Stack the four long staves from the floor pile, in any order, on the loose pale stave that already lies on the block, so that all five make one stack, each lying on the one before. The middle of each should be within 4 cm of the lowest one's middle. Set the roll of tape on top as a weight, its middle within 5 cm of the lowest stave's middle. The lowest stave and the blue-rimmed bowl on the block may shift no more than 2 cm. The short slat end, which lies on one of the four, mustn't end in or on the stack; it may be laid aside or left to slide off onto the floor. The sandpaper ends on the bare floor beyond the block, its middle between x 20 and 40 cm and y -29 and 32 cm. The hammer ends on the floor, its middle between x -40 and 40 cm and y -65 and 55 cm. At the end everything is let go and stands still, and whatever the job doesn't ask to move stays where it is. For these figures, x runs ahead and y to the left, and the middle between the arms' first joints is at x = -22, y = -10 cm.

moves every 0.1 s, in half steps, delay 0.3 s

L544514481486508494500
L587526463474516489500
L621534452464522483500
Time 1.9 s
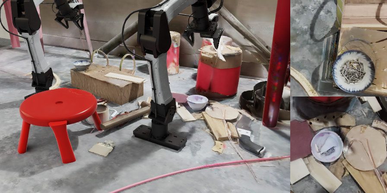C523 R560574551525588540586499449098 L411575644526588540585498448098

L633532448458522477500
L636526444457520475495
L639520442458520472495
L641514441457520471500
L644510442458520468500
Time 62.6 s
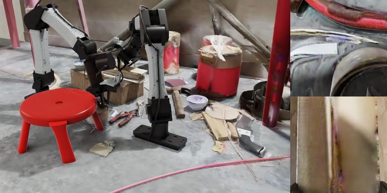C523 R474615602456586526552501585064 L458638545527596492464502407044

R484500504503494505490 L482520514499498507500
R482500505503494505490 L482520514499498507500
R484500504502494504490 L481520515499498507500
R487500500500494504490 L486514512501498506500
R490500503 L492506506
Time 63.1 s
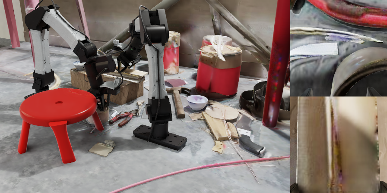C523 R474617601456586526551500586064 L458640545527596492463502407044

R496496505 L496502502
R497494504 L496502502
R498494505
R500494504
R500494504
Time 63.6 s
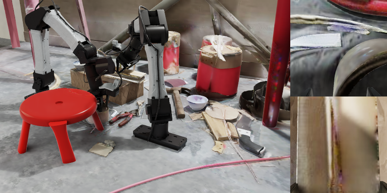C523 R472618601453585524548502587064 L456643547524597492464501407044

R500494504
R500494504
R500494504
R500496504
hold
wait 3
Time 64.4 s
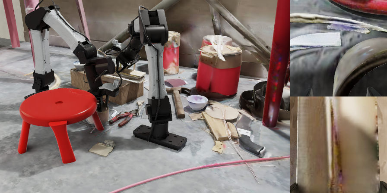C523 R472617601453585525548501588064 L456643547524597492464501407044

R500500500499502498525 L500500500500500500460
R500500500499502498525 L500500500500500500460
R500500500499502498520 L500500500500500500480
R501504497 L501500502500500500491
R501504497 L501500502500500500491
R504504498 L501500502500500500491
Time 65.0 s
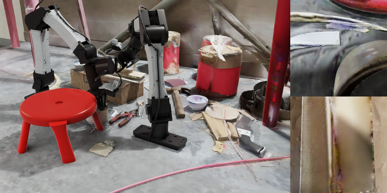C523 R472617602453585525548501588087 L456643547523597492464501407010

R504456498 L504452507
R504408498 L507404510
R535392486503512501500 L509362520496500493491
R566404472507522501500 L521332523491502478491
R603446443499532498500 L514332540491500475491
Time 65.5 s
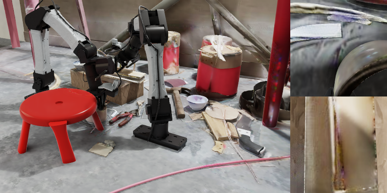C523 R472614601454586523548503587087 L453642549517598494464501407010

R629464432501538497500 L508346550491500480491
R634488420498540496500 L510370570495486482491
R631504417497538495500 L514384586498474483491
R630504420497538495500 L517396600501466484491
R628500421498536496500 L518400611503462485491
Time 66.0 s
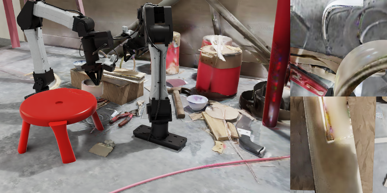C523 R487600594459586530562502579087 L450616560517599496469501405010

R627496419498534496500 L531416615503464485491
R623496417498532496500 L545434614504468486491
R619494417498528496500 L569470608504476491491
R616494416498526496500 L582494604504482495491
R590496430500520496500 L594506602505486493491
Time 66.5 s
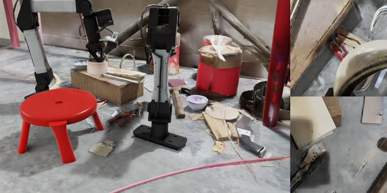C523 R515600580471588538582502557087 L452600583520598502497503400010

R567498442501512497500 L603506604506486490491
R530500459 L581518580506490490491
R508500473 L559530557504494491491
R492500481 L532530526503498494491
R489500483 L517532511
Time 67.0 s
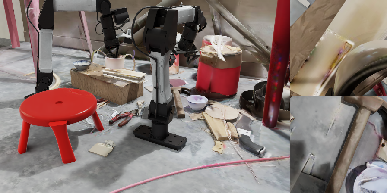C523 R538599568482589541592501539087 L467604606519598506513504401010

R491500482 L505524502
R491500482 L504510500
R492498489 L507498501
R494500494 L510496502
R496502497 L509496500
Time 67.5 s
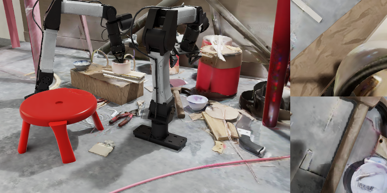C523 R538599566482589541592500540087 L472611611520598508516505401010

R498504496 L507496501
L506496499
L504498500
L504498498
hold
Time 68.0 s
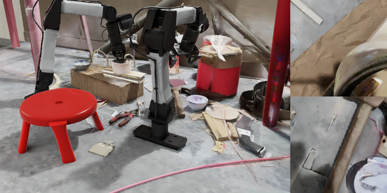C523 R537599565480589541591501541087 L473610611521597508516505401010

hold
hold
L502498499502502499531
L502498499502500499531
L500498500500500500521
hold
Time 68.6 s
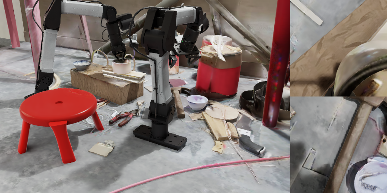C523 R537599565480589541591501541087 L473610611522597509516505401014

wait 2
L499450498
L499400498
L493384499503500494500
L479404500503500489500
L443442490
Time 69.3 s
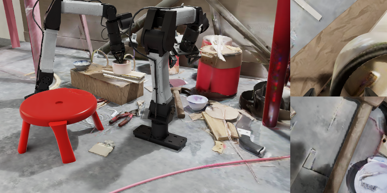C523 R537599565480589541591501541087 L471607610519598508515505401040

L420446481502500495500
L418450482502500492500
L428464488
L457486496
L474500498
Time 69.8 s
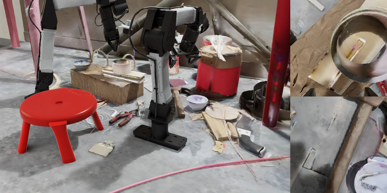C523 R537599565480589541591501541087 L464592608521597508515505401040

L485502501
L487498500
L489496501
L489496501
L488496499
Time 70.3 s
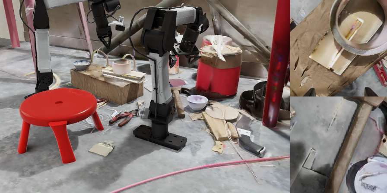C523 R537599565480589541591501541087 L458589607522597509515506401040

L492496498
L496496497
hold
hold
hold
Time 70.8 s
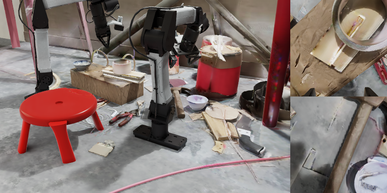C523 R537599565480589541591501541087 L456589607522597509515506401040

hold
hold
hold
hold
hold
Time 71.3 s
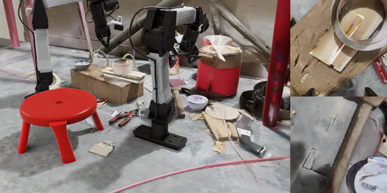C523 R537599565480589541591501541087 L456589607522597509515506401040

hold
hold
hold
hold
hold
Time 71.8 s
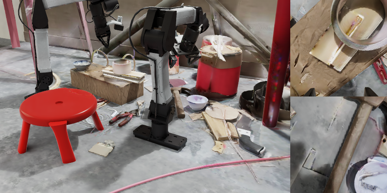C523 R537599565480589541591501541087 L456589607522597509515506401040

hold
hold
hold
hold
hold
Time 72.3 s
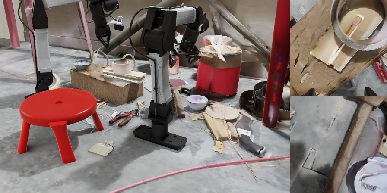C523 R537599565480589541591501541087 L456589607522597509515506401040

done
